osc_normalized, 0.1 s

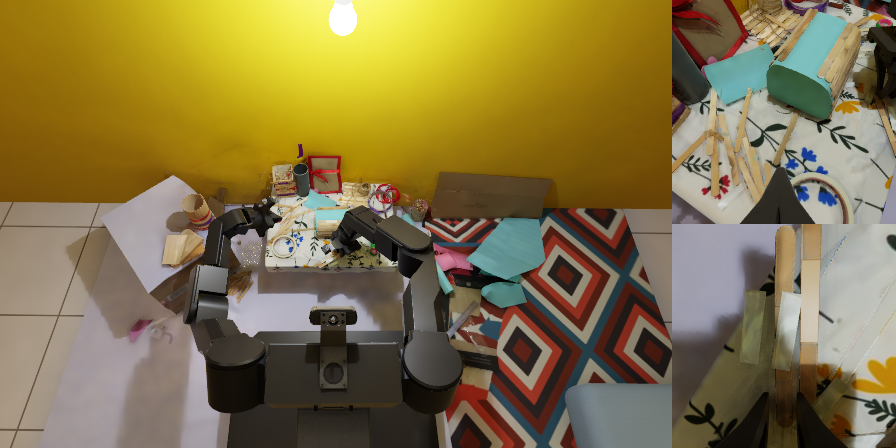R 487 -26 13, -14 21 -97, 83 56 0, 16. L 556 193 147, 40 -70 -59, -87 -49 0, 0. Camera -115 -2 1321, 49 0 -87, 0 -100 1

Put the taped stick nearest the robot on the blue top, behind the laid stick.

[0.000, 0.000, 0.000, 0.010, 0.004, 0.001, 0.92, 0.000, 0.000, 0.000, 0.000, 0.000, 0.000, 1.00]
